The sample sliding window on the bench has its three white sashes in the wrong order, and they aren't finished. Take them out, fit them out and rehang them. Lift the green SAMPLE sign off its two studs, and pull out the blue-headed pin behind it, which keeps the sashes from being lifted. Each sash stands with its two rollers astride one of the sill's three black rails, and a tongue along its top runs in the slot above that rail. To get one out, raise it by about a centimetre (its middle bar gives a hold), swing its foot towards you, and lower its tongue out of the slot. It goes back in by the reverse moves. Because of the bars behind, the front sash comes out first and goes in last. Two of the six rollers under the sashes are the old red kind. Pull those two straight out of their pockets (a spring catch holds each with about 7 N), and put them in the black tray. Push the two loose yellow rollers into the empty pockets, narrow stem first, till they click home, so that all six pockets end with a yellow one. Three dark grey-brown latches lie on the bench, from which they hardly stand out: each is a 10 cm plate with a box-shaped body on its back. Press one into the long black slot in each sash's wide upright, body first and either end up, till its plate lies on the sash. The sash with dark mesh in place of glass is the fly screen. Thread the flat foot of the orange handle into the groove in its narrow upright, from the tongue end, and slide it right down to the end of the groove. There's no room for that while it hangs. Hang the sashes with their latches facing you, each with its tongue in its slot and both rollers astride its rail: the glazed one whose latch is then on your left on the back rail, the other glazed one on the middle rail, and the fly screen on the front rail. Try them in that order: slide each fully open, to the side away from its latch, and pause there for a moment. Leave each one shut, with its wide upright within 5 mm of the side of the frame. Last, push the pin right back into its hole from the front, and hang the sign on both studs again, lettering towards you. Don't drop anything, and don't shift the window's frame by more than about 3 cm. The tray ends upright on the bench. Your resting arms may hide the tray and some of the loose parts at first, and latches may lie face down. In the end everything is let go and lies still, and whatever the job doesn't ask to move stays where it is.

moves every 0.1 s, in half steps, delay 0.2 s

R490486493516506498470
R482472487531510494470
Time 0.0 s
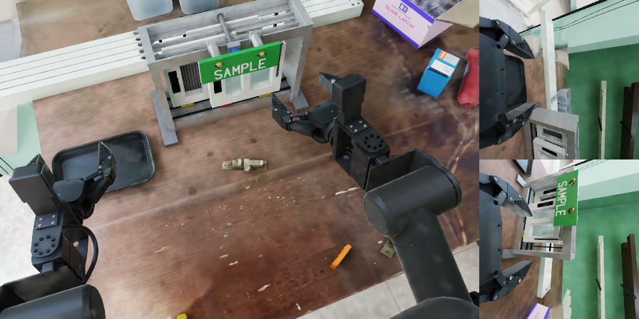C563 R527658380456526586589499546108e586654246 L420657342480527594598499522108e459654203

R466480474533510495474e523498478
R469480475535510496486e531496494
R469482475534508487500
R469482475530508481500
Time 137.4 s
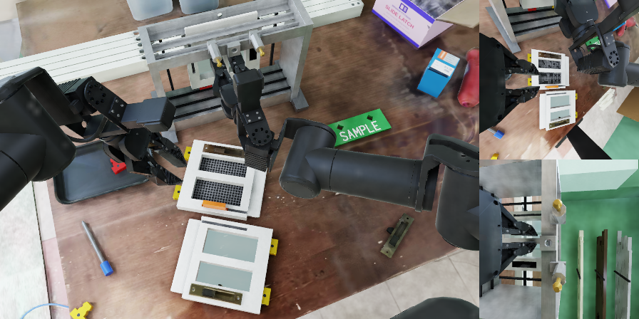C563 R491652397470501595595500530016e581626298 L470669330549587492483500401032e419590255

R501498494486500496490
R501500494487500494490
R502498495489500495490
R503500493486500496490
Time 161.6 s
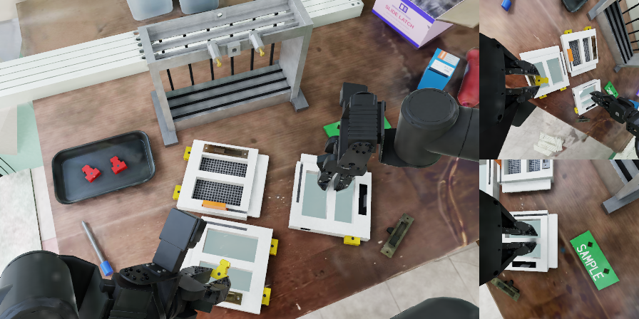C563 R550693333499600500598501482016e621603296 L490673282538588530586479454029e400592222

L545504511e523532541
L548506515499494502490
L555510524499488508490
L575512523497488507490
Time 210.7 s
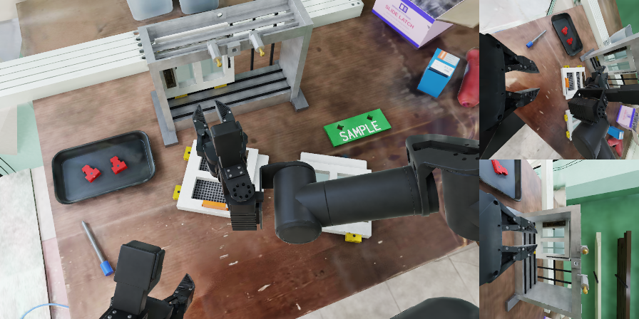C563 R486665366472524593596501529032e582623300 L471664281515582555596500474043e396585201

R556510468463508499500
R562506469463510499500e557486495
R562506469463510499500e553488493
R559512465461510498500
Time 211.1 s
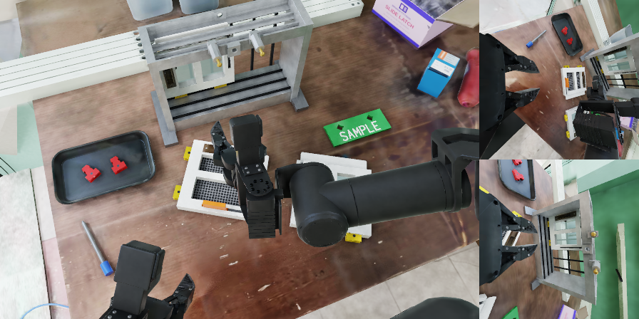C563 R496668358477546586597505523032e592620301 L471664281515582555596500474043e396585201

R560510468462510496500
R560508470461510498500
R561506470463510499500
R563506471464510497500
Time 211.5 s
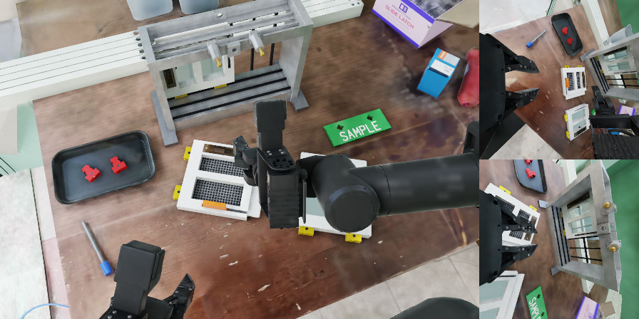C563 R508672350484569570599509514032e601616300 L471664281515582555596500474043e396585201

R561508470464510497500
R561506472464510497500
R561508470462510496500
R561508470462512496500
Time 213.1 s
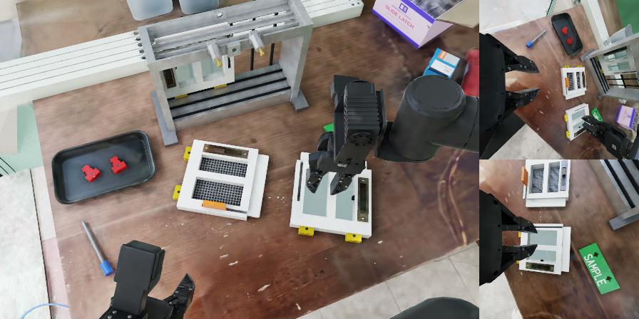C563 R544681327496600494599503488032e621600297 L471664281515582555596500474043e396585201

R518502495492502499500
R517502497494502499500
R518504495492504499500
R516504494492504499500
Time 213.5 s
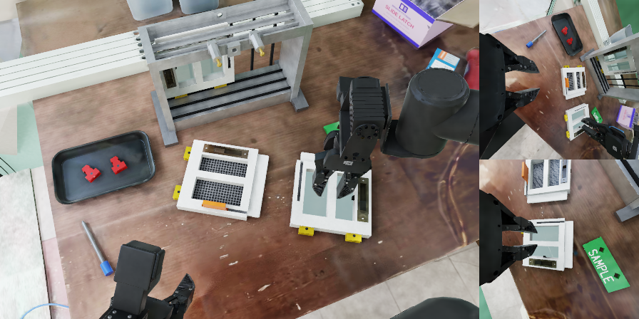C563 R547681325497599487599501486032e621598297 L471664281515582555596500474043e396585201

R512502497
R507502499
R505502498
R505502498
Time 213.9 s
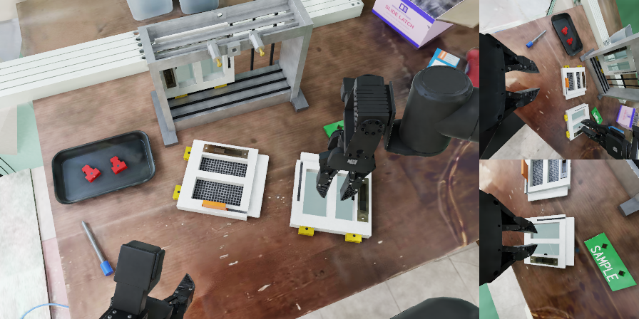C563 R549682324497599483599500485032e622598297 L471664281515582555596500474043e396585201

R504500500
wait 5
R499518497
R497536492
R494546489
R492546488
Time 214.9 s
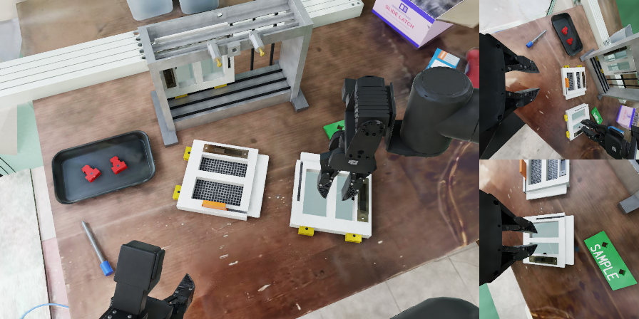C563 R549684324497599483599500484032e622598297 L471664281515582555596500474043e396585201

R495538491
R497530492
R497514497500500500469
R496506498500500500469
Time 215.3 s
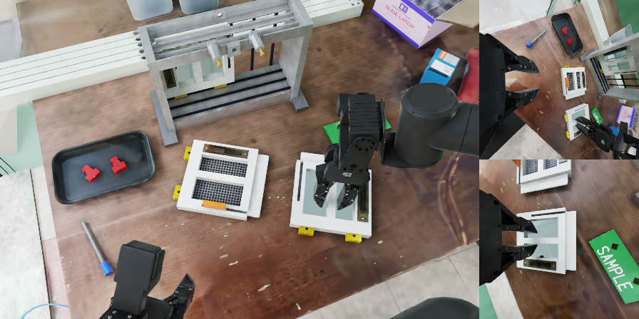C563 R549692322497598483599500484032e620601297 L471664281515582555596500474043e396585201

R496500500500500500477
R496500500500500500485
R496500500500500500485
R498502499500500500485
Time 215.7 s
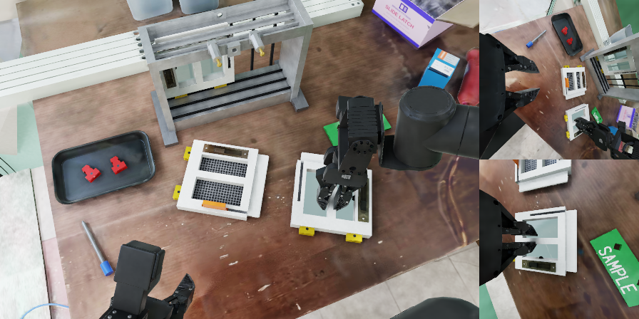C563 R549693322498598483599500484016e620601297 L471664281515582555596500474043e396585201

R492456503504498502490
R488410508506498501490
R468402532523494503490
R452422553537490506490
R448444549537486506490
R446452548537486506490
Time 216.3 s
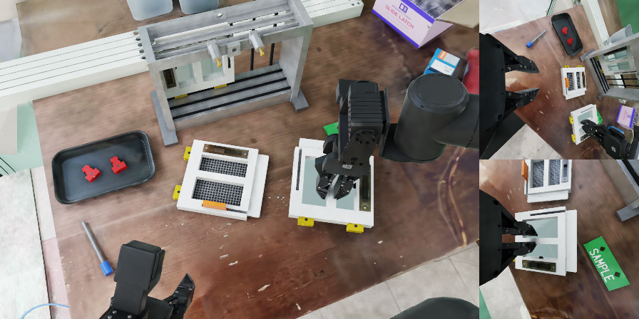C563 R545680325498600492599501487016e621598297 L471664281515582555596500474043e396585201

R463468529523492503490
R461470529523492503490
R457466542533490504490e482484516
R464474526523492503490e487480514
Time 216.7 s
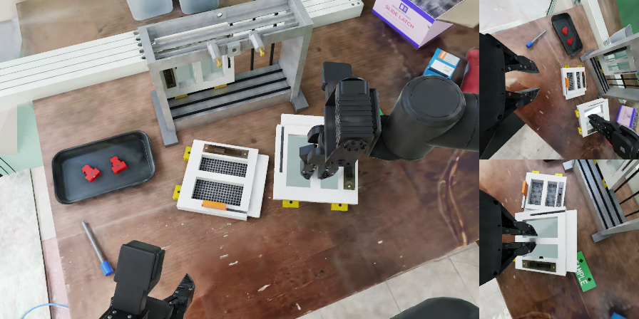C563 R538673332496599511600505495016e619597299 L471664281515582555596500474043e396585201

R466478527523490502490
R457476542532488501490
R442476546537486506490
R443482545537486506490
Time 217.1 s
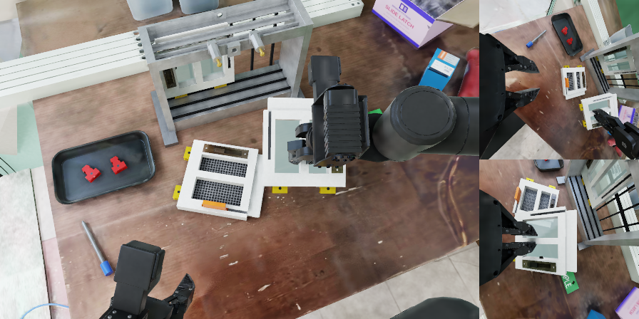C563 R531669340494595531600506502016e616595302 L471664281515582555596500474043e396585201

R448492543538488504490
R446498542536488503490
R446506542536486503490
R447508544536486503490
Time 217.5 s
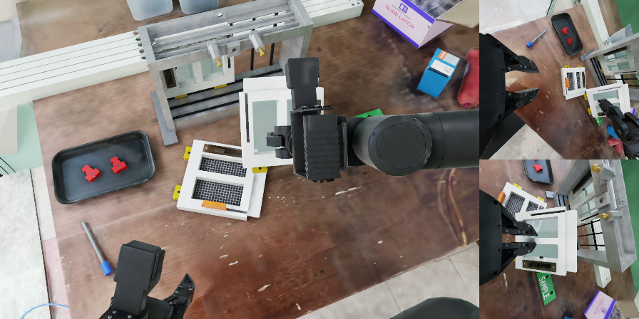C563 R520666350487582555599506513016e610598304 L471664281515582555596500474043e396585201

R452512538531488503490
R459512532527492503490
R468508527523494502490
R482504516513496501490
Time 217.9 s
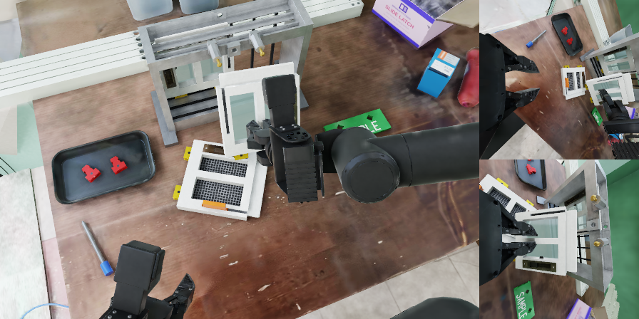C563 R510668358480567572597504524016e604603305 L471664281515582555596500474043e396585201

R485500513510496502490
R483496519514496504490
R481498518514496504490
R484500512510498502490
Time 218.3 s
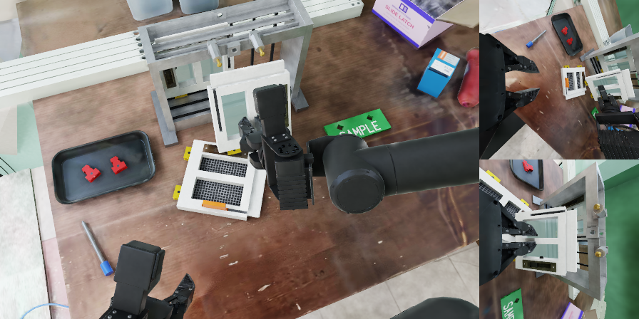C563 R507669361478560577596502527016e601606305 L471664281515582555596500474043e396585201

R485498513510498502490
R485496513510498502490
R488496512508498501490
R486494511508498501490
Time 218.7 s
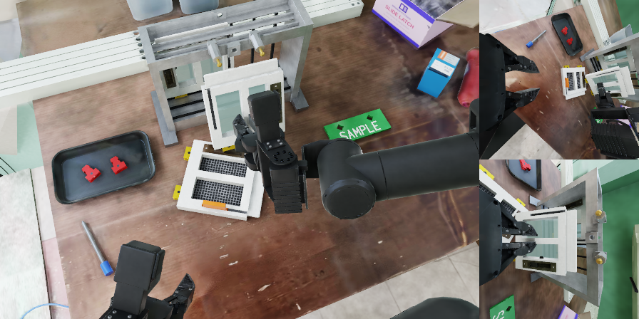C563 R503671364475553581596501529016e599609305 L471664281515582555596500474043e396585201

R490492509506498501490
R496492505
R498492504
R498490505
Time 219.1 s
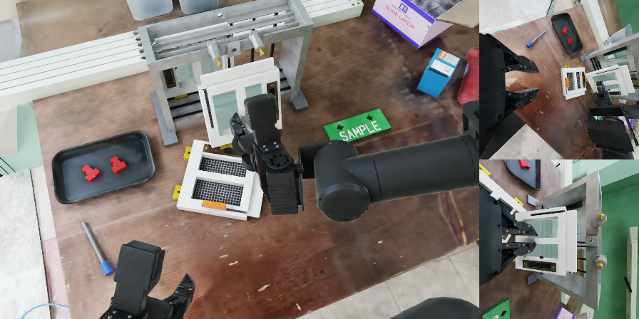C563 R502671365474551582595499530016e597610305 L471664281515582555596500474043e396585201

R498490505
R498490505
R498490505
R498492504
R499494502
hold
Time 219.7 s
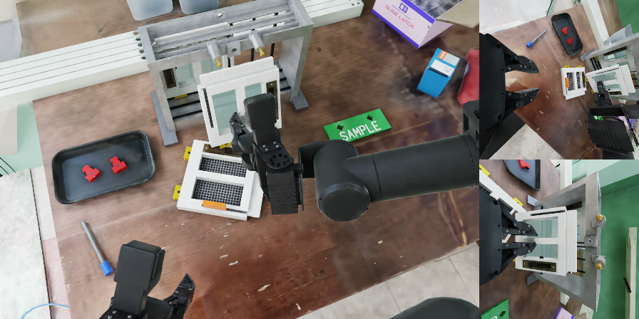C563 R502671366474550583595499530016e597610305 L471664281515582555596500474043e396585201

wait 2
R491498529
R481496557
R480492559504502502490
R479486552
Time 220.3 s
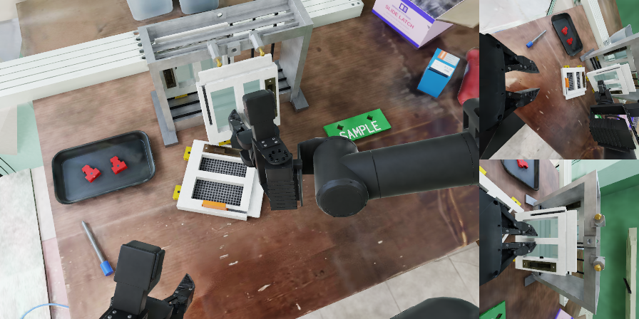C563 R501670369474550582595499531016e596609306 L471664281515582555596500474043e396585201

R480488550
R488486536
R493476521
R492474507
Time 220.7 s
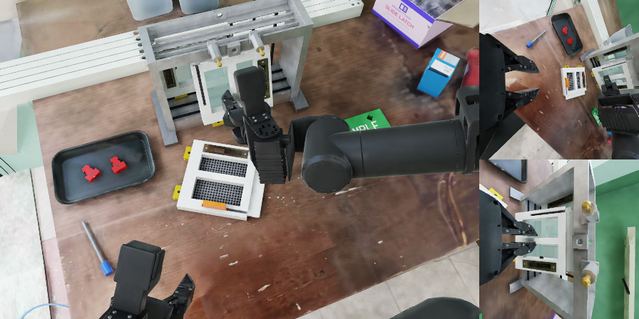C563 R497668380474548583595499530016e591608307 L471664281515582555596500474043e396585201

R491476511505500502490e501506498
R494488513511500505490e499518493
R498506510511500505490
R495508506509500504490
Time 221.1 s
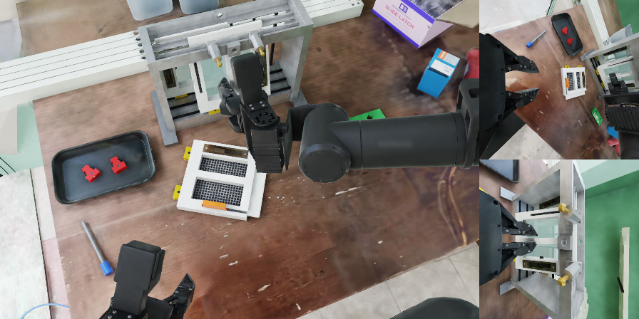C563 R496663383473545585595500530016e591607308 L471664281515582555596500474043e396585201

R494506508509500504490
R494506508512500503490
R495508506512500503490
R495508506511500505490
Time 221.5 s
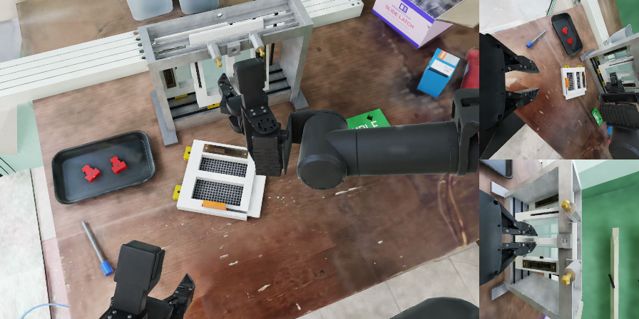C563 R495663386472537588595500530016e590611307 L471664281515582555596500474043e396585201

R495508506511500505490
R495506506512500503490
R494506508512500503490
R492508507512500503490
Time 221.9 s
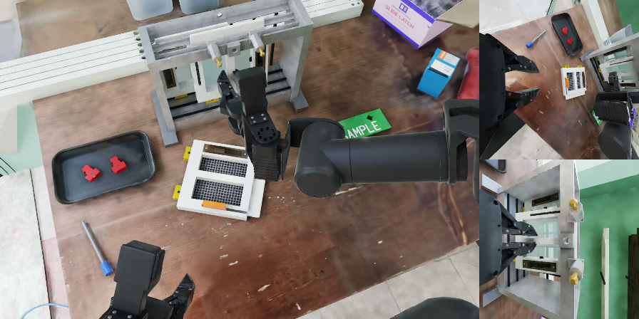C563 R495663387471529591595500530016e588613305 L471664281515582555596500474043e396585201

R494508508511500505490
R493508506511498505490
R497508503505500502490
R499508497
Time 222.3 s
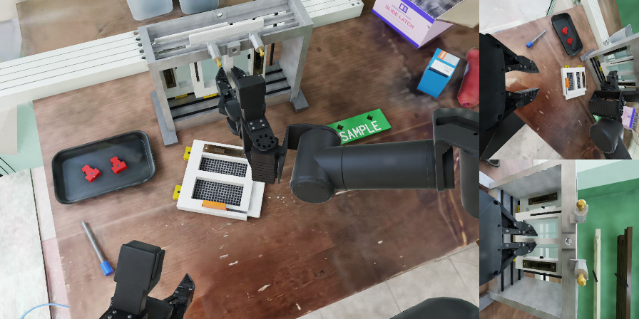C563 R494663390470519594595500530016e585617304 L471664281515582555596500474043e396585201

R497504497
R499504497
R497504497
R499502497
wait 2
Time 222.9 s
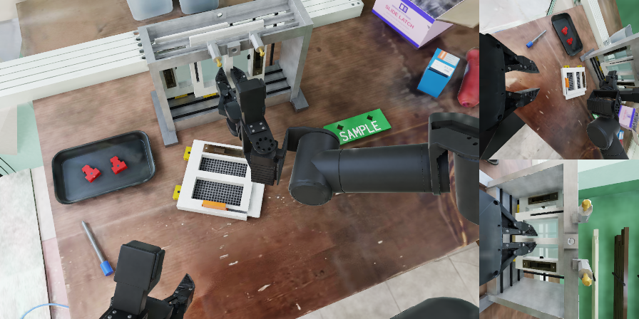C563 R494663390470517594595500530016e583618303 L471664281515582555596500474043e396585201

hold
R499506502
R499514502
R499520502
R500520500
R500512500501500498514
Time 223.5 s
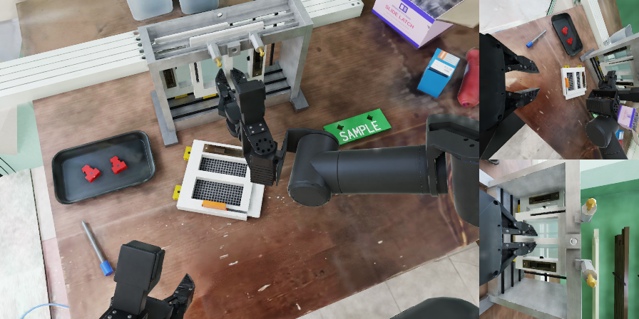C563 R494665390471518594595501530016e583619303 L471664281515582555596500474043e396585201

R498504499501498498505
hold
R503508499
R504508500
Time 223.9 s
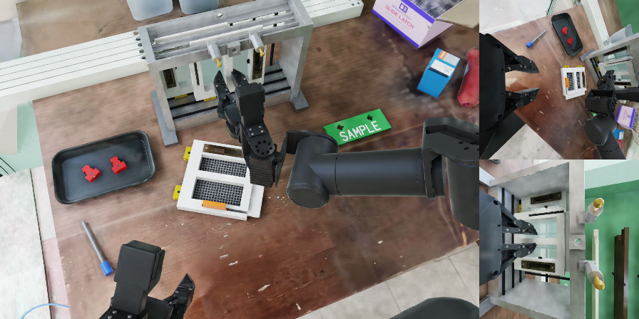C563 R493666391470517594595500530022e582620302 L471664281515582555596500474043e396585201

R504508500
R478508490
R456506485
R454504481
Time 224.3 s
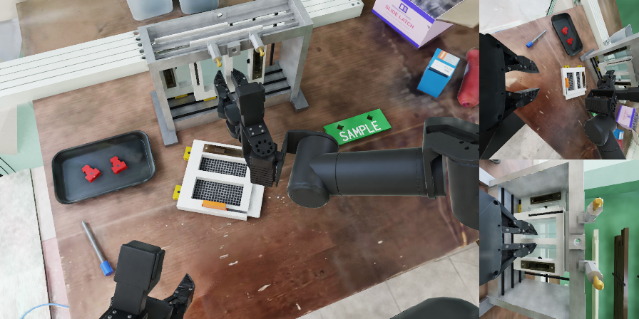C563 R493666391470517594595500530021e581620302 L471664281515582555596500474043e396585201

R459502484
R469502491
R467502490
R472500490
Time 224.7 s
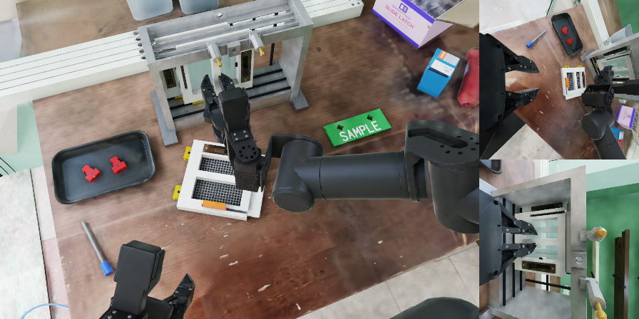C563 R486667388470517594595500530021e576621302 L471664281515582555596500474043e396585201

R479500493
R483500494e488510492
R485502495e489512491
R484502493
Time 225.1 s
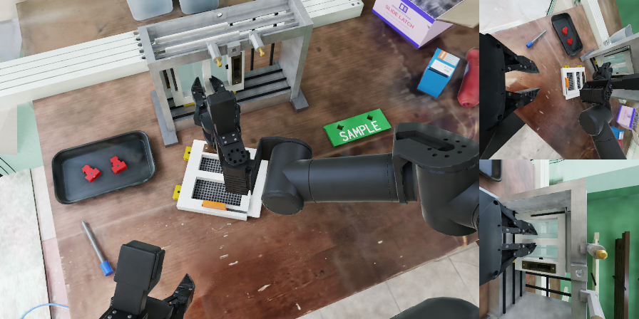C563 R481667387470517594595500531021e572622301 L471664281515582555596500474043e396585201

R482502492
R484502493
R491502496
R496502498
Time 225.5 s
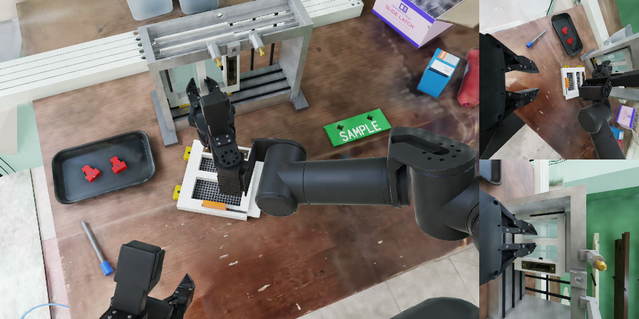C563 R478667386470517594595500531021e570623300 L471664281515582555596500474043e396585201

hold
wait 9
R527500508
R556500516
R572500526
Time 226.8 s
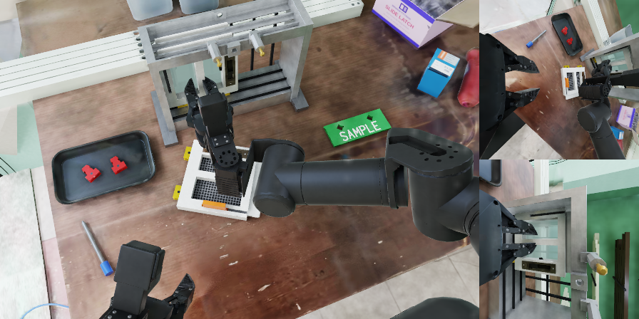C563 R478667386470517594595500531021e570623300 L471664281515582555596500474043e396585201

R577500528
R576500525
R574500524
R568500524e549500493
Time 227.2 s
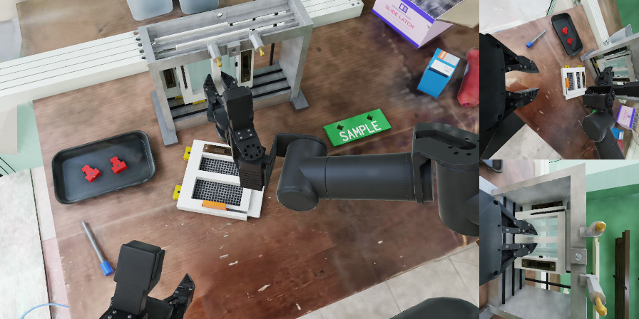C563 R489666389469517593595500532021e580622301 L471664281515582555596500474043e396585201

R555500518e541504492
R548502515
R542500514
R534498513
